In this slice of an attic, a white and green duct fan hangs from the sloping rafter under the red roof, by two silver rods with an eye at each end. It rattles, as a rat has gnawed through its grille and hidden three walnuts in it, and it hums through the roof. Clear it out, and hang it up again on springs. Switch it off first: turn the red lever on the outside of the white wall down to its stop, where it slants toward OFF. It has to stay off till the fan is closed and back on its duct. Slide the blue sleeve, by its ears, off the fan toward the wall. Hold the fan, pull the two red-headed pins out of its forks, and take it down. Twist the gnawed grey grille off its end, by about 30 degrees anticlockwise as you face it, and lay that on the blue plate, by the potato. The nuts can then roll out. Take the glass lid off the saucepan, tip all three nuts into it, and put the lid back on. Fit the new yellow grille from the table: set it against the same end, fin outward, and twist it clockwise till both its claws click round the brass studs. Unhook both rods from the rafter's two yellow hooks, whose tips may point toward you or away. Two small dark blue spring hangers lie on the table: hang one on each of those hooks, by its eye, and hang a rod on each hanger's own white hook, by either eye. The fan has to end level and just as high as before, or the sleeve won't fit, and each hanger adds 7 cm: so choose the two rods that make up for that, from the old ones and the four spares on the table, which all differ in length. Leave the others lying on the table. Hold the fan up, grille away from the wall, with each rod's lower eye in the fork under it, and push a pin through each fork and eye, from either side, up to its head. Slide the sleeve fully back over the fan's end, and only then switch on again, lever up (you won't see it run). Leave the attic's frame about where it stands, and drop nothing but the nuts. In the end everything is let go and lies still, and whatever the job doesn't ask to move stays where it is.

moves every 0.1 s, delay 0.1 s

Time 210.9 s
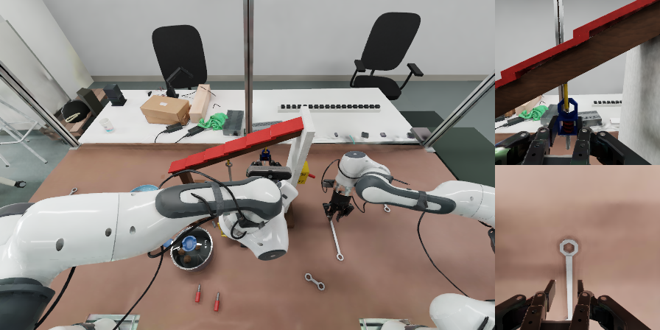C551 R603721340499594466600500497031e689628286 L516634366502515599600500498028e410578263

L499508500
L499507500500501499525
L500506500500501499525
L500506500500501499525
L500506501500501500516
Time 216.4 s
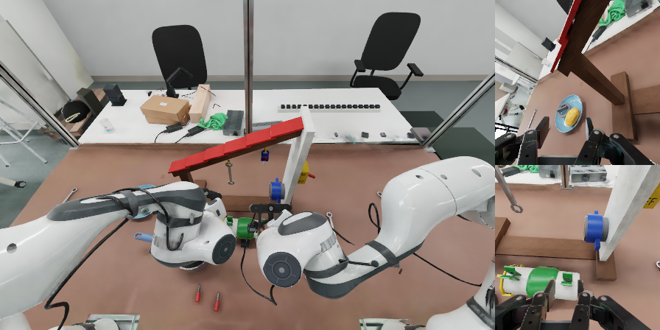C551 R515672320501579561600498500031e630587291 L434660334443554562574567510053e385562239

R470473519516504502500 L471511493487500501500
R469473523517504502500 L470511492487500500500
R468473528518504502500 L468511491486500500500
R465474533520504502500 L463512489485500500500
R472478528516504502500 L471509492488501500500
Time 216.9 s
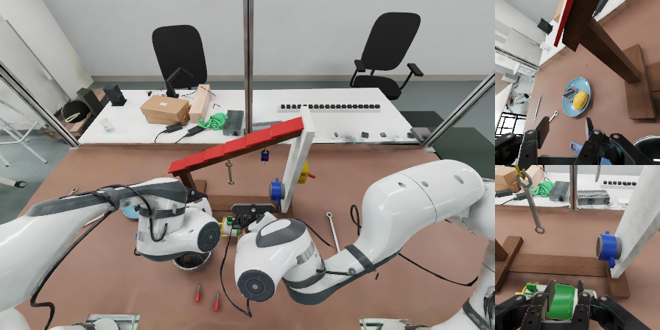C551 R503666325501568573600498500031e617586288 L420665331438560550571571504053e381561236

R474480531516504503500 L470510492488501499500
R475481536517504503500 L469511491487501499500
R474483542518503503500 L464513490485500498500
R480487535515503502500 L472510493488501498500
R481490535514503502500 L470510493488501497500
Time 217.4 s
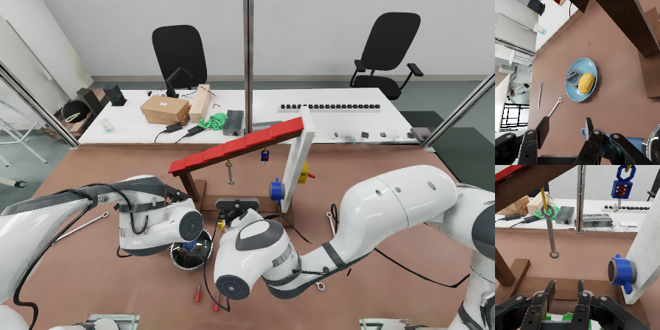C551 R492661335502555583600498499031e606587286 L406670327435565539569572495053e376560232

R481492536513503502500 L469510492488501497500
R479494540514503502500 L464511490486501497500
R483499533511503502500 L472509493489501497500
R484504530509502502500 L471509493489501496500
R484507528507502502500 L469510493489501495500
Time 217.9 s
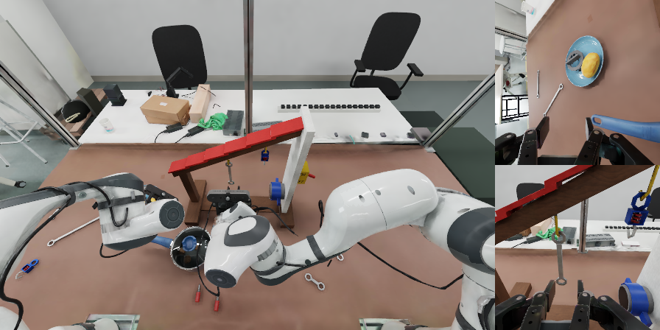C551 R486656347502542591600498498031e599590285 L392674323434570527570571488053e372560229

R484507531508502502500 L465511491488501495500
R487509526506502502500 L472509494490501495500
R490512524504502501500 L470509493491501495500
R493514521 L469509493490502494500
R495515522 L464511492489502493500
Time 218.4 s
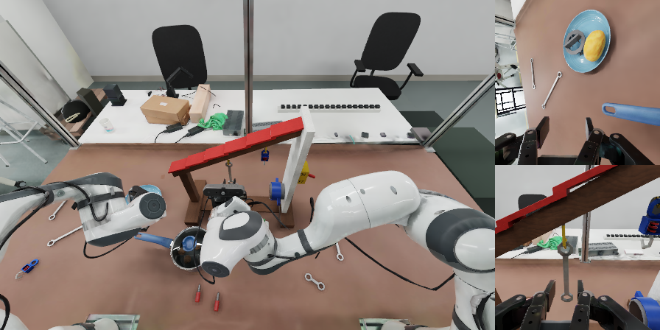C551 R482656354502535594600499498031e595594286 L380678320435574517572567482053e369559227

R496514519 L472508494492502494500
R496514516 L470508494492501493500
R495514514 L469508494492501493500
R495513513 L464510493491502492500
R494513511 L471507496493502493500
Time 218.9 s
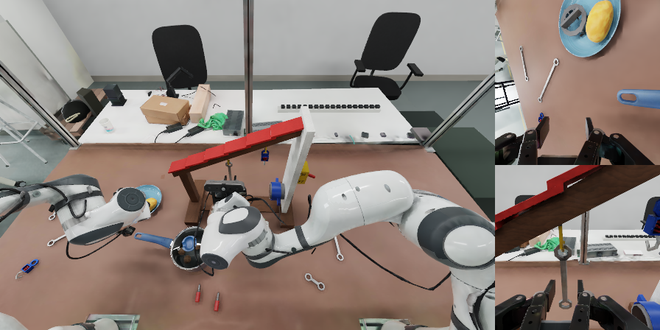C551 R483657359504535594600500496031e594596287 L365683316439579506575561475053e365560224

R495512509 L469508495493502493500
R495512508 L467508496493502493500
R495511507 L462509495493502493500
R495511506 L468506498495503494500
R495511506 L465506498495503494500
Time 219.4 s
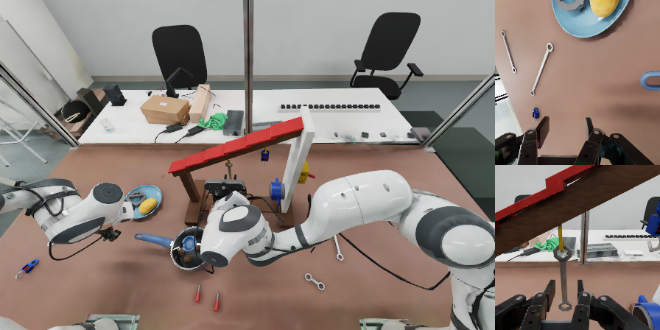C551 R483658360504535594600500496031e594597288 L352688311445583495581551471053e362560222

R495511506 L463506499496504494500
R495511506 L457507498495504494500
R495511506 L463505501497504496500
R496512505 L461506500497504496500
R497509504 L459508500497504495500
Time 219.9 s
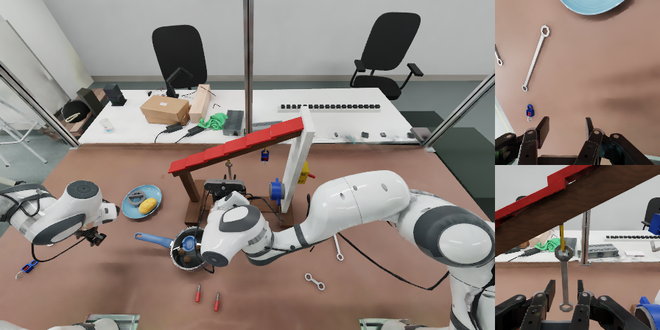C551 R482659361503534594600500496031e594598288 L340692308453587488585542469053e360560222

R498505502 L453510499496505494500
L460508501497504496500
R499497500 L457510500497504496500
R499497499 L455512500496504496500
R500497499 L450515499496504495500
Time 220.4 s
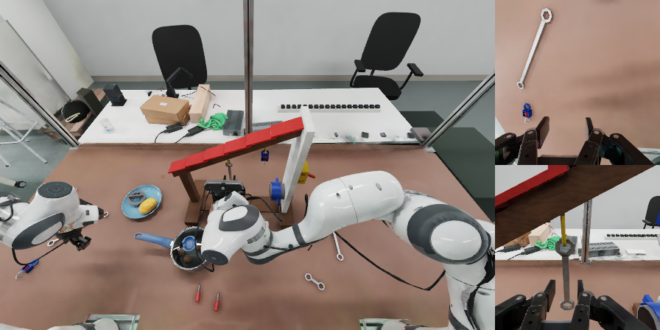C551 R482661362503535594600500497031e593600290 L329695304460590484588534468053e359561221

R500498499 L455512502496504497500
L451511503496504498500
L447511503496504498500
L442512503496504497500
L449510503496504498500
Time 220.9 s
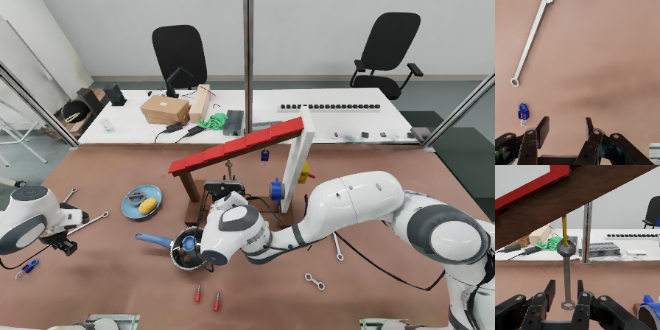C551 R481661362503534594600500497031e593600289 L316700300469593481591524466053e357560225

L448511502496503498500
L448513502497503497500
L445515501497503495500
L452512501497503496500
L449513500497502497500
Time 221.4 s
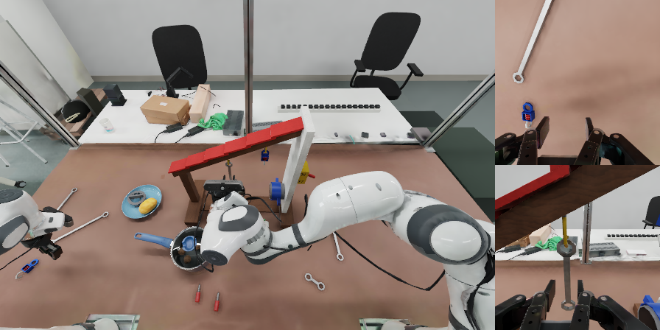C551 R481661362503534594600500497031e593600289 L303704298474595480592517465053e356560232

L447513500498502497500
L442515499498503496500
L448513499498503498500
L446513497498503498500
L445515497498503497500
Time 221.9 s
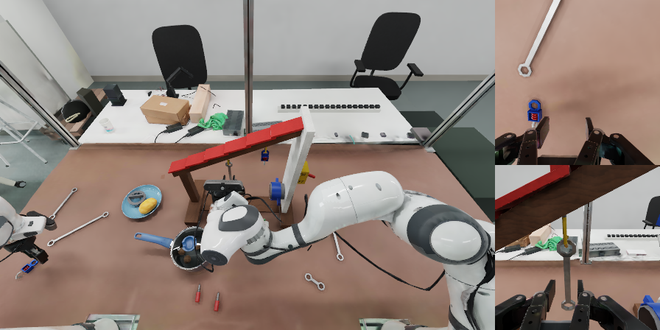C551 R481661362503534594600500497031e593600289 L289708295483596479594509466053e354562244

L441516496498504496500
L447513497497504498500
L448515497497504499500
L453516500498504498500
L456517502498504498500
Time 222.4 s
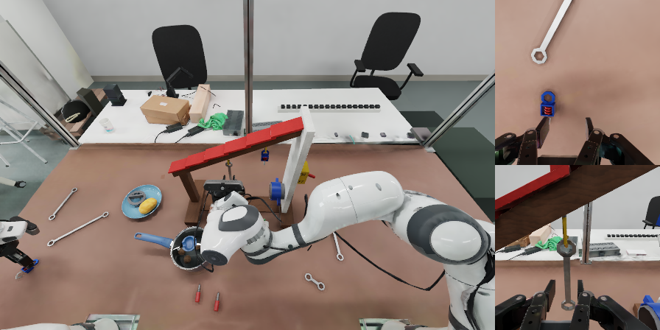C551 R481661362503534594600500497031e593600289 L276711292489597479594503466053e351565255

L459516501498504498500
L467518501498503499500
L475520502498503500500
L481520503498504500500
L483519504499504501500
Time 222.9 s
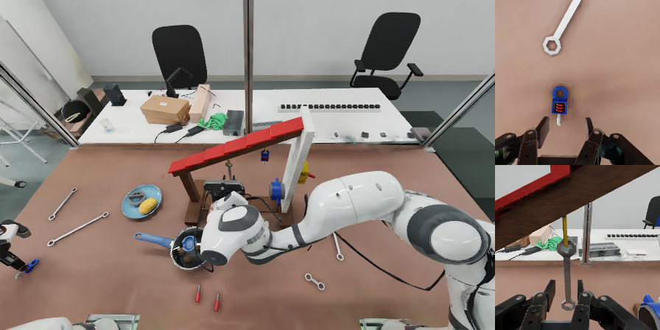C551 R481661362503534594600500497031e593600289 L267716290493597478594500466053e346570263

L484518505499504501500
L484514505499504501500
L484514504500504501500
L484514504500504501500
L485515504500503501500
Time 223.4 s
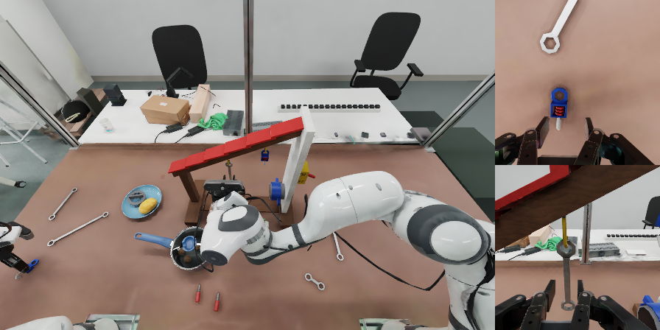C551 R481660362503534594600500497031e593600289 L266719289492597478594500466053e345571266

L486513504500503500500
L486511505499504500500
L486509506499504501500
L486508506500504501500
L486508506500504501500
